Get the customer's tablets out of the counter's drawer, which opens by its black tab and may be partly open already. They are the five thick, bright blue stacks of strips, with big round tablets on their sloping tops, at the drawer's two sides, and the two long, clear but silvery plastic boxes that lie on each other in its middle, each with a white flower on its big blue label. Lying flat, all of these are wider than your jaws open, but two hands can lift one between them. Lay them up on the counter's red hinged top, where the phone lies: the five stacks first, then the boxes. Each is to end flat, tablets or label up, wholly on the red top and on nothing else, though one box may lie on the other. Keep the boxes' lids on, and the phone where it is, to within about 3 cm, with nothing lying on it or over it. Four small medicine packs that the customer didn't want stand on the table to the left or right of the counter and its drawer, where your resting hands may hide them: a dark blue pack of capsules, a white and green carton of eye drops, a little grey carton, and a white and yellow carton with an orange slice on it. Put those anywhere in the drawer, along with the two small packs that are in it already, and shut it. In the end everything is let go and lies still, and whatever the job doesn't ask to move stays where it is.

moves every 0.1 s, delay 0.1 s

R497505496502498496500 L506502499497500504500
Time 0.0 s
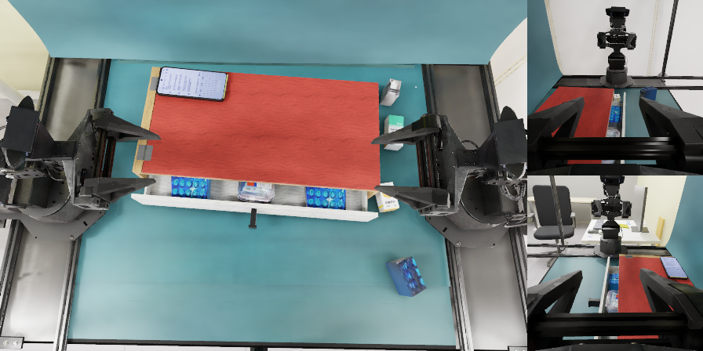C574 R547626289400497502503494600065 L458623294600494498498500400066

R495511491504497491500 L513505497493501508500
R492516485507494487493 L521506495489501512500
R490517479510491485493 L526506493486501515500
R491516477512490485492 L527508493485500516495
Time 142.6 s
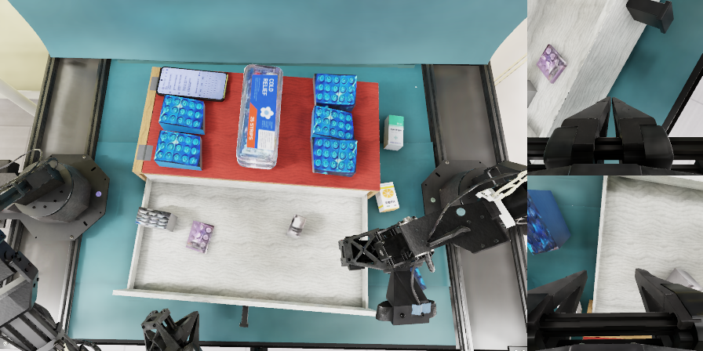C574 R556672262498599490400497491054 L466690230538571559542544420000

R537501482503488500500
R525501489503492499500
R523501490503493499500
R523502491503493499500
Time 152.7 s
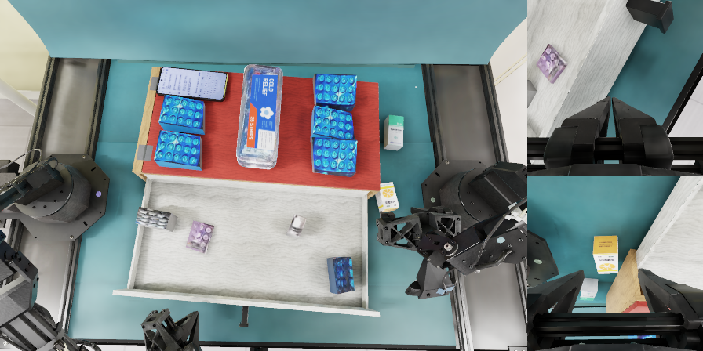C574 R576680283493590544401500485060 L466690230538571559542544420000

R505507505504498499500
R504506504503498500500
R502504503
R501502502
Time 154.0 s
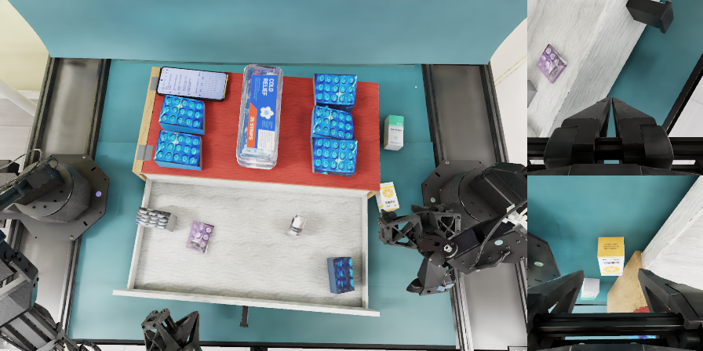C574 R578683285493588547401501483060 L466690230538571559542544420000

R499508505
R498517510
R497526516500502500500
R497530520
R497521514
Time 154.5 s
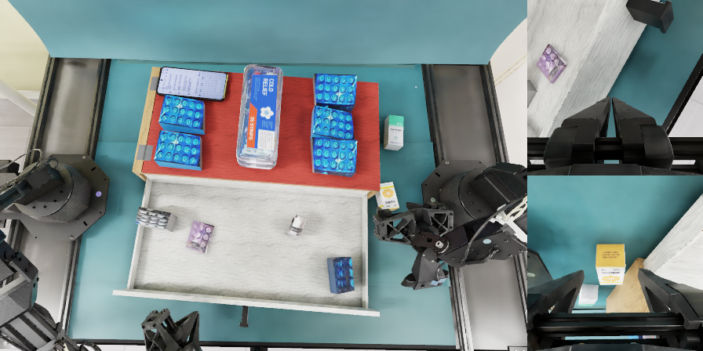C574 R577689288493588547401501483060 L466690230538571559542544420000

R498514510
R499512509
R499509507500501500460
R500504505500501500460
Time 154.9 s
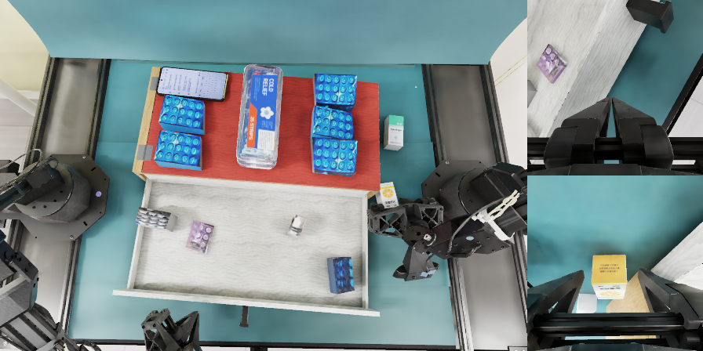C574 R576695291493588547401501483054 L466690230538571559542544420000

R501501503500501499467
R501500502499501500480
R501500503500501500480
R501500503500501500480
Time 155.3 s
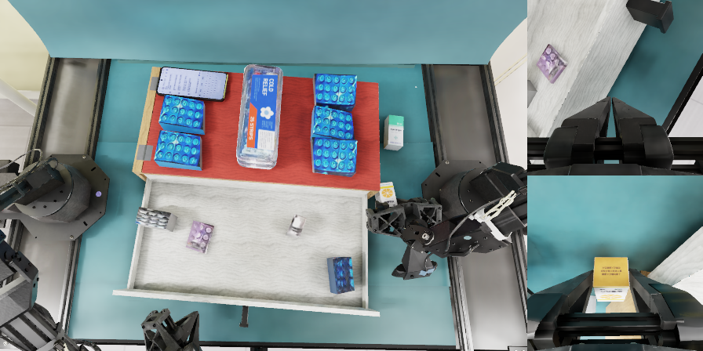C574 R576696292493588547401501483034 L466690230538571559542544420000

R500495502
R500490501
R500477500
R499465499
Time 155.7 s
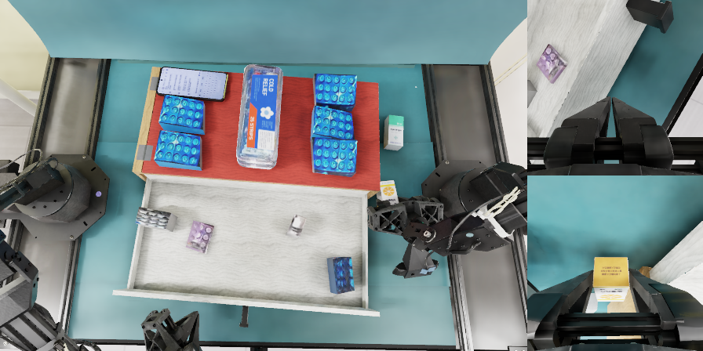C574 R577693293493588548401501484034 L466690230538571559542544420000

R497473498
R496486497
R496495497
R495497497
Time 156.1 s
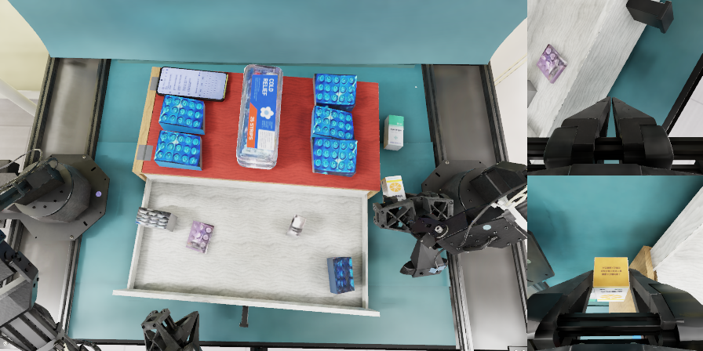C574 R578686293494588548401502484034 L466690230538571559542544420000

R495497497
R495497496
R496498497
R498499499
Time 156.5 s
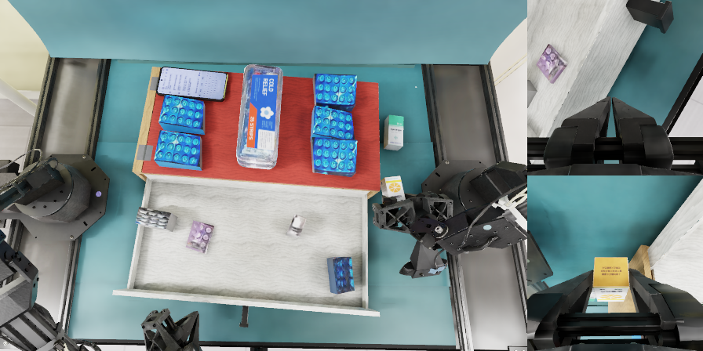C574 R577686293493588547401501484034 L466690230538571559542544420000

hold
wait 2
R506487500
R511475500
R517459499
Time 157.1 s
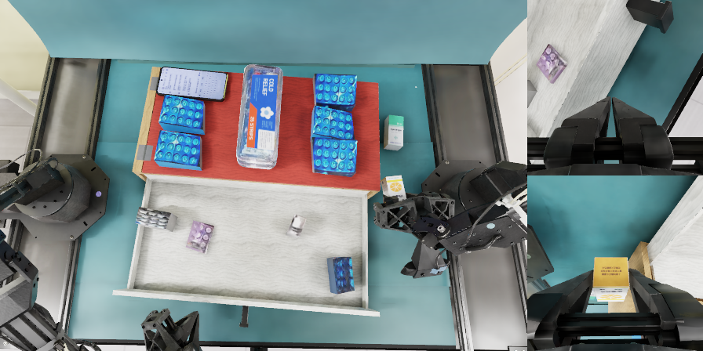C574 R578683293493588547401501485034 L466690230538571559542544420000

R520449497
R501460492500502499490
R481475487500503499490
R472486486500504499490
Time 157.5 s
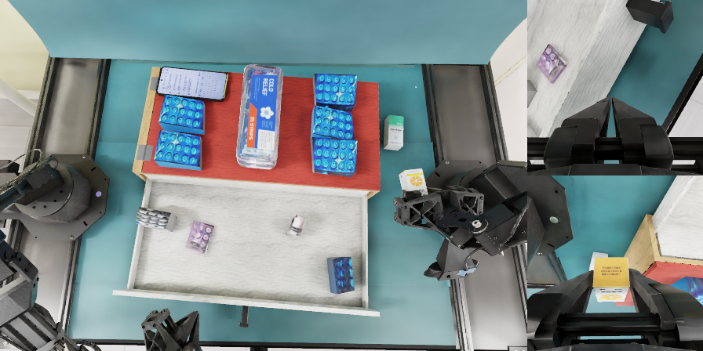C574 R580668291494588547401501485034 L466690230538571559542544420000

R467493486500504500490
R464497485500504500490
R461500485500504500490
R473501490
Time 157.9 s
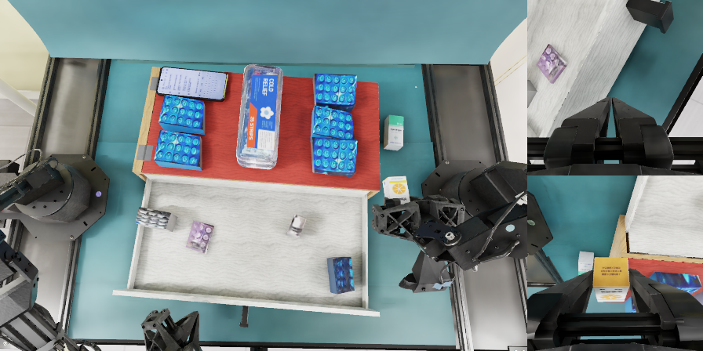C574 R569665286497588548400502490034 L466690230538571559542544420000

R473500490500502500490
R468499488500503500490
R462499486499504501490
R474500491
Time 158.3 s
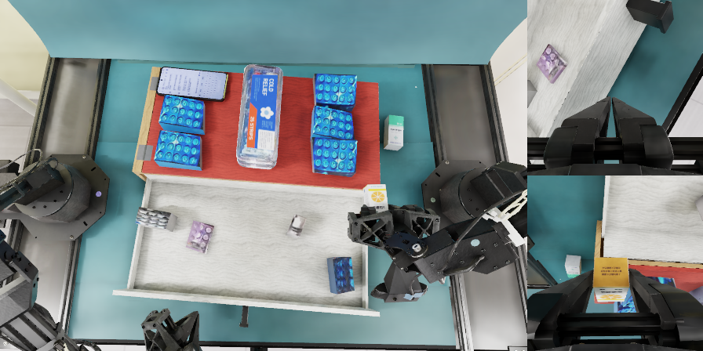C574 R558666282499588548400502494034 L466690230538571559542544420000

R473500490500502500490
R468499488500503500490
R462499486500504500490
R474498491
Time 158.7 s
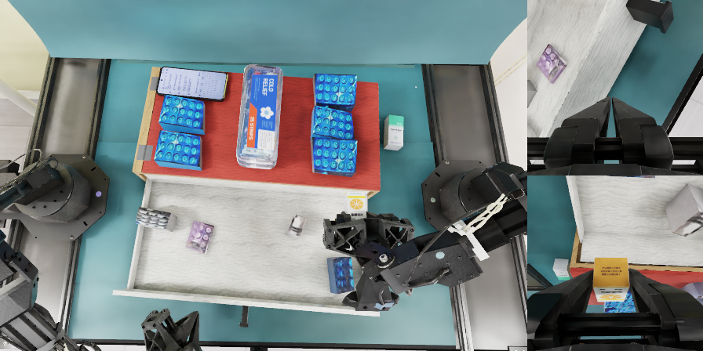C574 R547666278501588548400502498034 L466690230538571559542544420000

R474498490499502501490
R468497488499503501490
R462498486499504501490
R474498490499503501490
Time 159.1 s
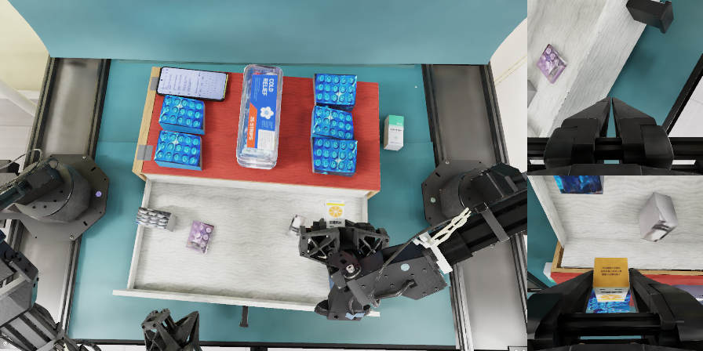C574 R535666274503588548400502502034 L466690230538571559542544420000

R474497490500503501490
R468496488499503501490
R462496486499504501490
R474495491499503502490
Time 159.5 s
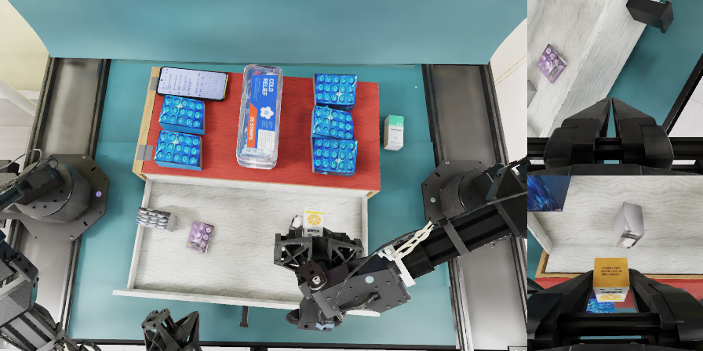C574 R526667271505588548400503505034 L466690230538571559542544420000

R475500491499503502490
R470505489
R465508489499503501490
R471517493
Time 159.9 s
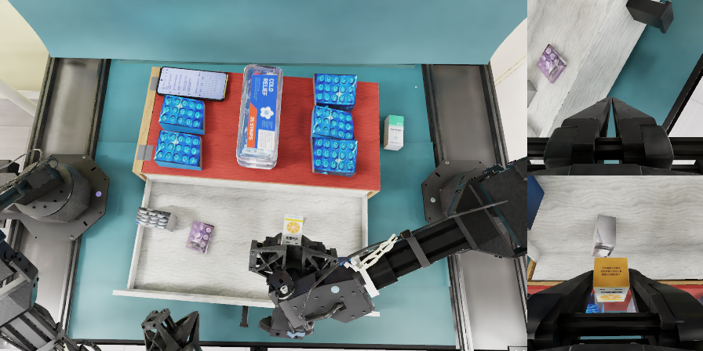C574 R514670267507588548400503509034 L466690230538571559542544420000

R477524497
R481529499
R487517499
R488518499499501503490
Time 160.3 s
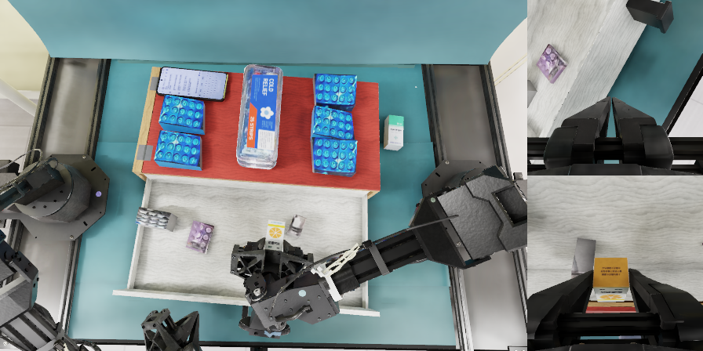C574 R508680266508588548401504509034 L466690230538571559542544420000

R486522498499501503490
R486525499499501503490
R489521499499501503490
R492517499499501503490
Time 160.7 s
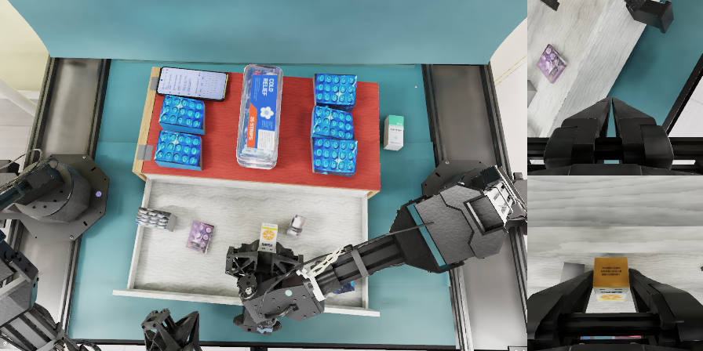C574 R505690266509588547401505509034 L466690230538571559542544420000

R494507499499500503514
R496501499499500503512
R497499498499500502508
R499498499
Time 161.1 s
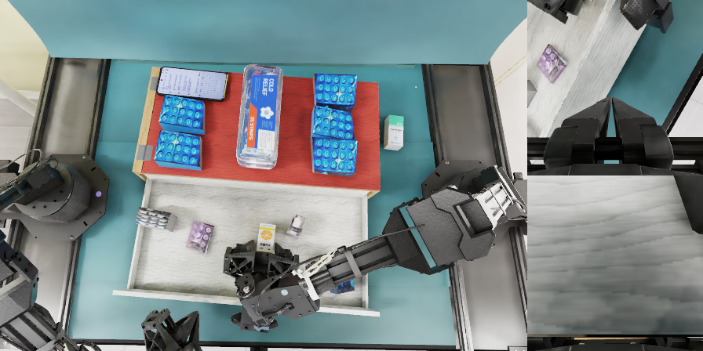C574 R504694266507588547400503509044 L466690230538571559542544420000

R500497499
R499497499
R500485494500501502511
R501473490500501501511
R512458499498500503508
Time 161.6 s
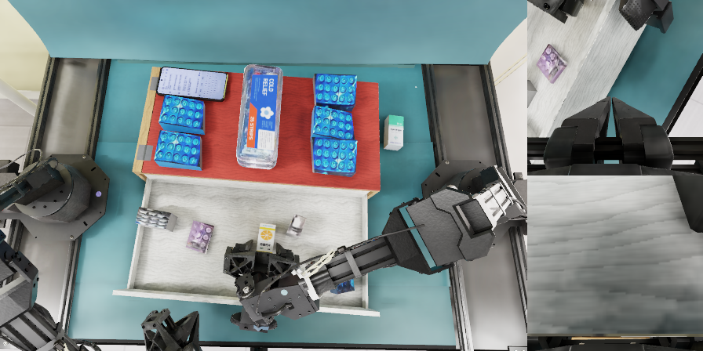C574 R504693266508588548401503510052 L466690230538571559542544420000

R522447508496498505500
R530443517494498507500
R534448524494498506500
R535451529494498505500
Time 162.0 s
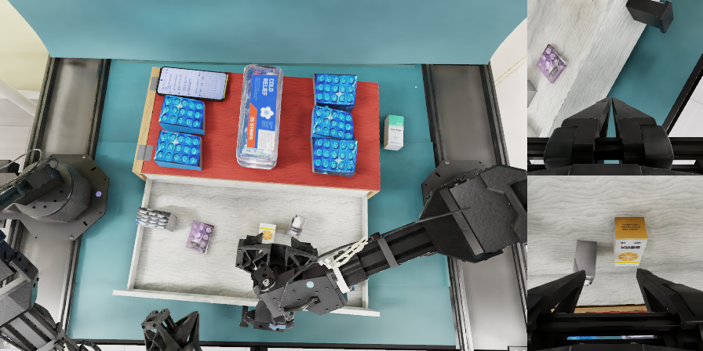C574 R512679270504589545400499510057 L466690230538571559542544420000

R536453532495499505500
R538456533495499505500
R541460533495498505500
R538470530495498504500
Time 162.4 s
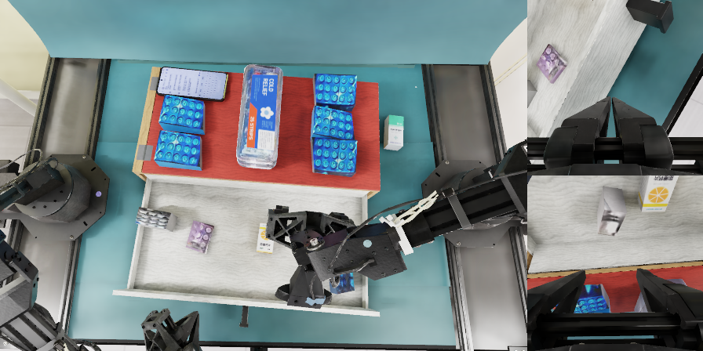C574 R525663281498592540401494508057 L466690230538571559542544420000

R534478527496499504500
R532484525496499503500
R532489525496499502500
R532493526497499502500
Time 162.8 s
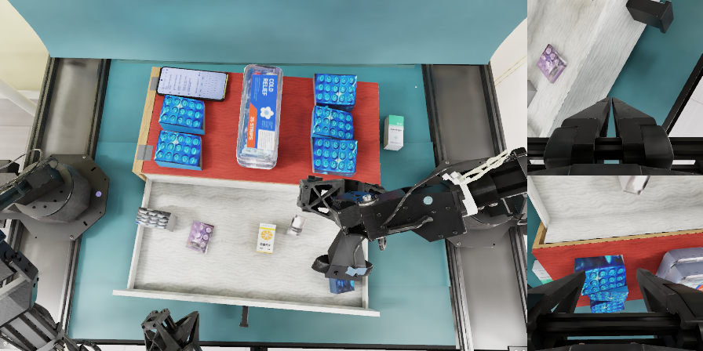C574 R537655291493593535401490507057 L466690230538571559542544420000

R533496526497499502500
R533501526497499502500
R533505526496499502500
R532508526497499502500
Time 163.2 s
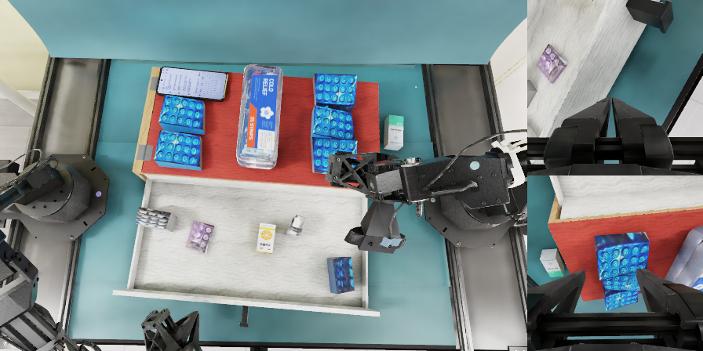C574 R549653301490594532401487507057 L466690230538571559542544420000

R531512525497500502500
R531516524496500502500
R531518523496499502500
R530521523496499501500
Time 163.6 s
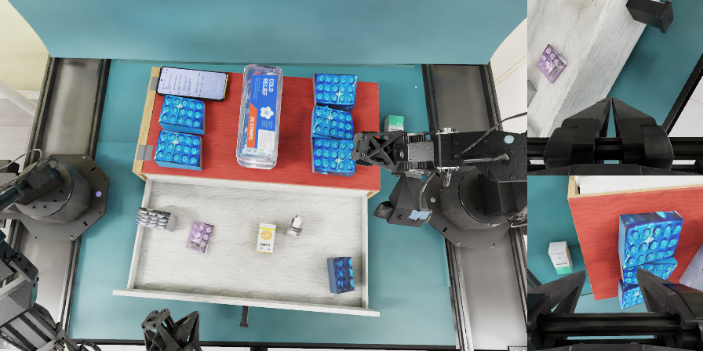C574 R560656310485595528402483507057 L466690230538571559542544420000

R529524522496499501500
R528525522496500501500
R528526521496500502500
R527527520496500502500
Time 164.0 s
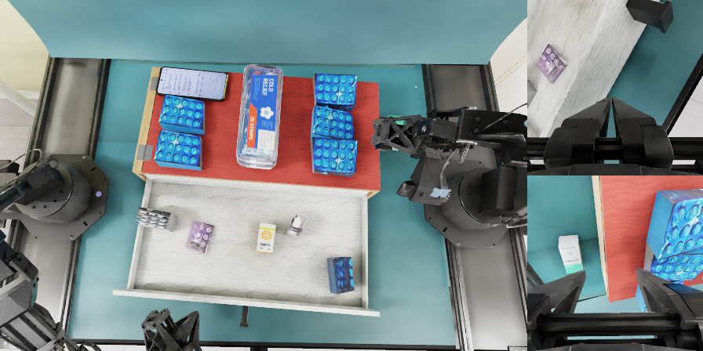C574 R570663319482595525402480506057 L466690230538571559542544420000

R527529520496500501500
R525527519496501501500
R523525517496501501500
R519521513496501501500
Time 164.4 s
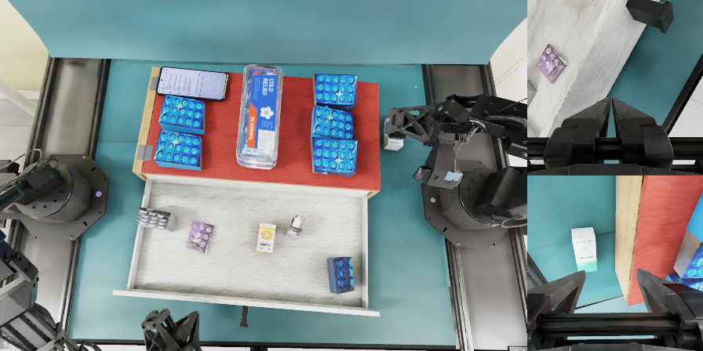C574 R580671327479595523403477505057 L466690230538571559542544420000

R515519510496501501500
R512518507496501501500
R510516505496501500500
R509513503496500500500
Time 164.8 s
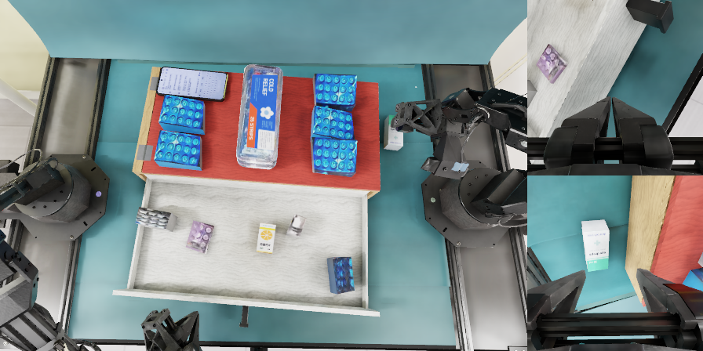C574 R585675332477595522403475505057 L466690230538571559542544420000

R507512501497500499500
R506511501497501500500
R506512501497500499500
R507512501496500499500
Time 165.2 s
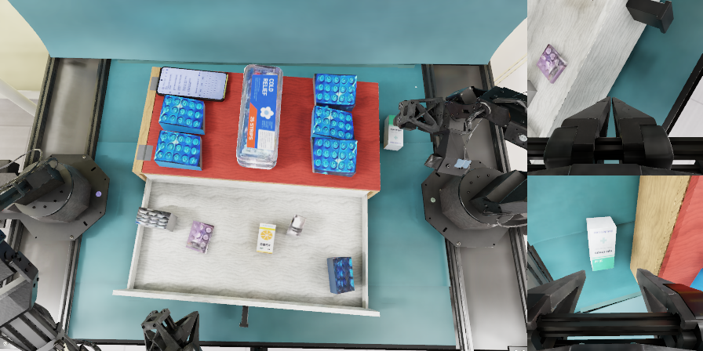C574 R587677334476595521404474505057 L466690230538571559542544420000

R506511500496500499500
R504509499497501499500
R502507497
R501507497
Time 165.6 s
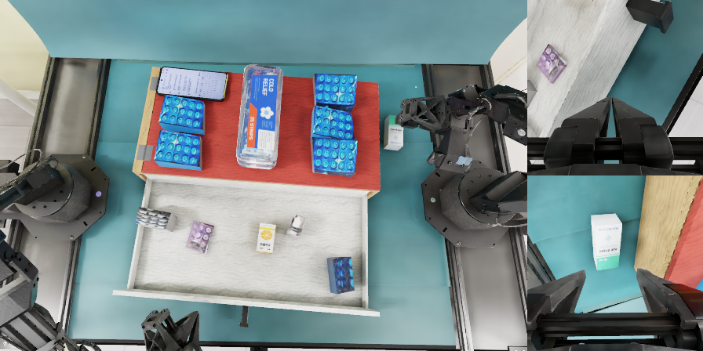C574 R588678335476595520404474506057 L466690230538571559542544420000

R501507496
R501507496497500499500
R501505497
R500502499
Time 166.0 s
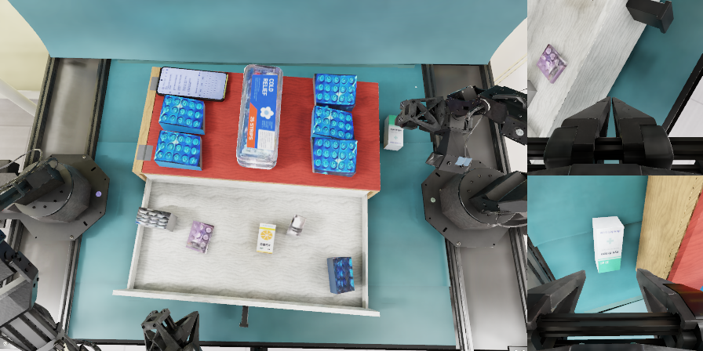C574 R589679335476595519403475506057 L466690230538571559542544420000

hold
hold
hold
hold
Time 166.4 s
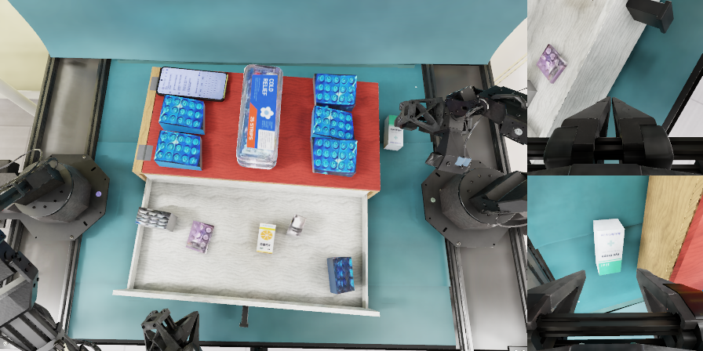C574 R589680334476595518403475506057 L466690230538571559542544420000

R498511502500501502500
R496521504500502503500
R494530506501503504500
R493533507501504504500
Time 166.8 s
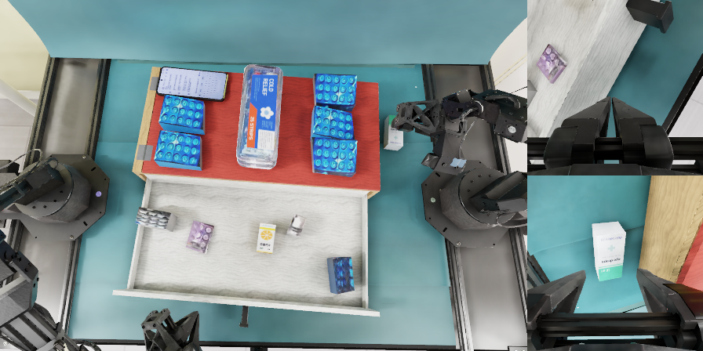C574 R588685335475595518404473507057 L466690230538571559542544420000

R495523505501503503500
R496515505
R496514504
R497509502500501500460
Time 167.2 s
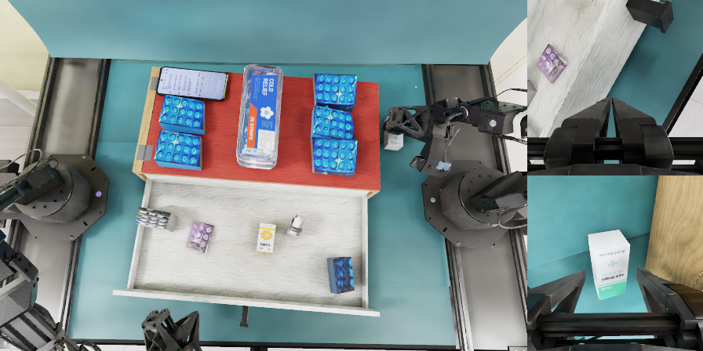C574 R586693337473594520405470510057 L466690230538571559542544420000

R498504501500500500460
R498500500500500501471
R499499500500500501481
R499500499500500500481
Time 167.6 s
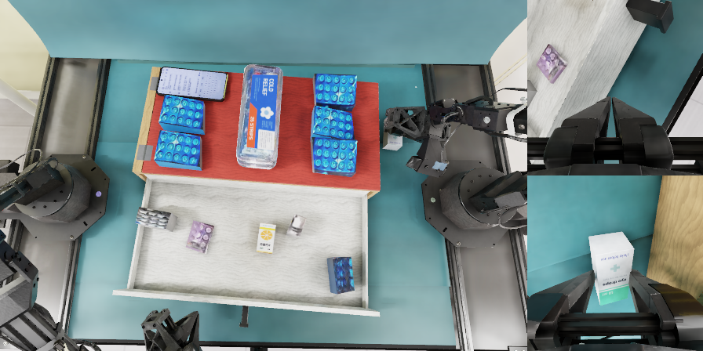C574 R586695337473594520405470510034 L466690230538571559542544420000

R499499500500500500481
R500495499
R499489500
R498475500
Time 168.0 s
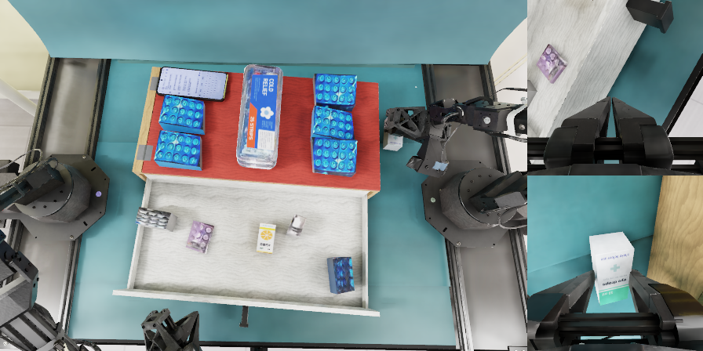C574 R586695337473594519405471511033 L466690230538571559542544420000

R497462503
R497470504
R497484504
R497492504
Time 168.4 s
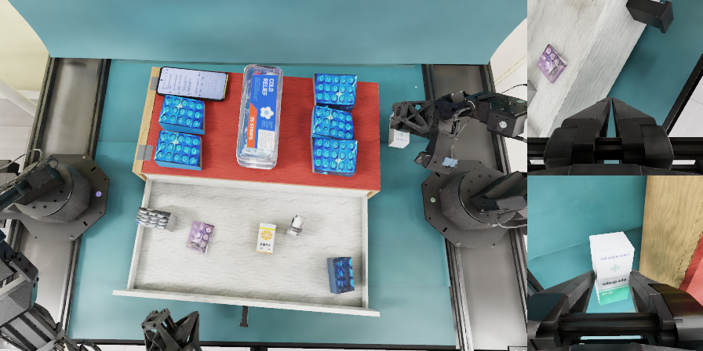C574 R587687336473595518405471511033 L466690230538571559542544420000

R496494504
R496494504
R496494505
R496496504
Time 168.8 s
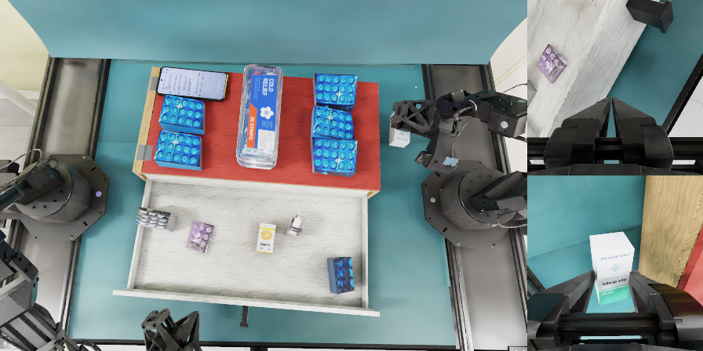C574 R587686336473595518405471511033 L466690230538571559542544420000

R498497502
R498498501
hold
hold
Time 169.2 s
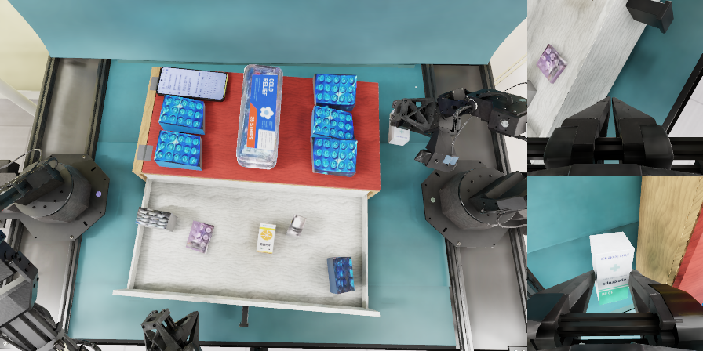C574 R586685337473594519405470510033 L466690230538571559542544420000

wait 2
R497490492501499499490
R494480483
R490468471500496498490
R489460465500494497490
R485459459500493497490
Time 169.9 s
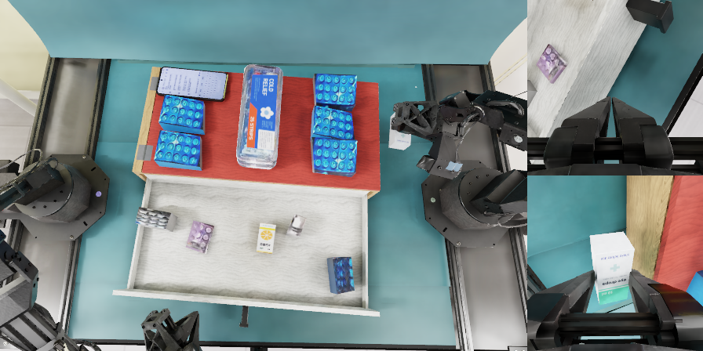C574 R583677330473594519405471510033 L466690230538571559542544420000

R482460457501493497490
R481469460501494497490
R482477464501495497490
R482482469501496497490
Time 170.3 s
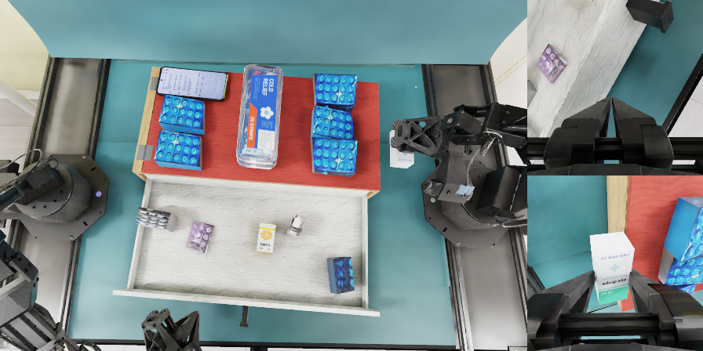C574 R576664315474595517404473504033 L466690230538571559542544420000

R480487469501496497490
R478492468501495497490
R477493468501495498490
R475496468501496498490
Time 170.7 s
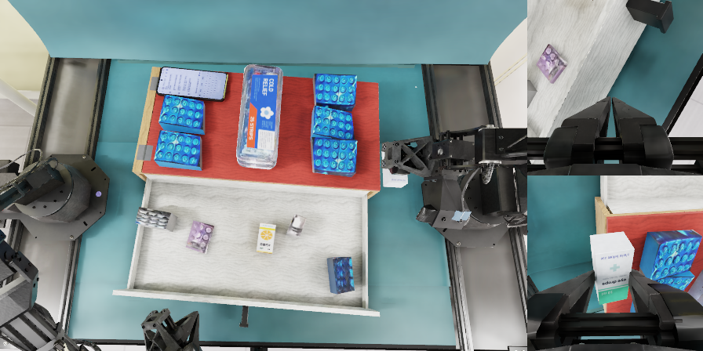C574 R569660303476596516403476500033 L466690230538571559542544420000

R474498469501497498490
R474500469501496498490
R474503469501496498490
R474505469500496498490
